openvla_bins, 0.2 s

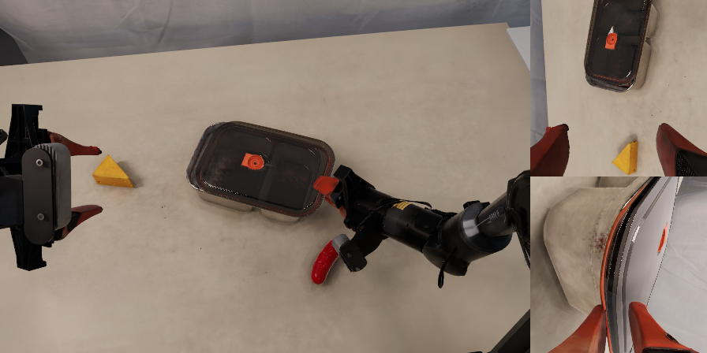R 98 20 724, -67 -31 68, -43 -58 -69, 18. L -201 5 500, 48 -9 87, -3 99 12, 60. Camera 717, 0 -50 -86

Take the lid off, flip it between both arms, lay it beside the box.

128 122 117 130 121 132 1 128 128 128 128 128 128 154
